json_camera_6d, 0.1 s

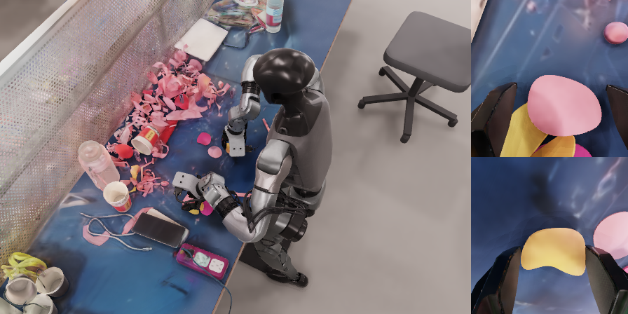R -10 -34 1371, -9 53 84, -99 1 -12, 48. L -154 131 1272, -53 32 78, 26 -82 51, 69. Camera 1158, -1 -54 -84
{"right": {"position": [-0.010, -0.034, 1.371], "rotation": [0.075, 0.846, -0.527, -0.993, 0.014, -0.119], "gripper": 0.048}, "left": {"position": [-0.154, 0.131, 1.272], "rotation": [-0.805, -0.475, -0.356, 0.260, -0.821, 0.508], "gripper": 0.069}}

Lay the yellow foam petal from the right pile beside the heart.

{"right": {"position": [-0.009, -0.033, 1.372], "rotation": [0.073, 0.845, -0.530, -0.993, 0.014, -0.115], "gripper": 0.037}, "left": {"position": [-0.151, 0.134, 1.277], "rotation": [-0.807, -0.475, -0.351, 0.265, -0.822, 0.504], "gripper": 0.070}}
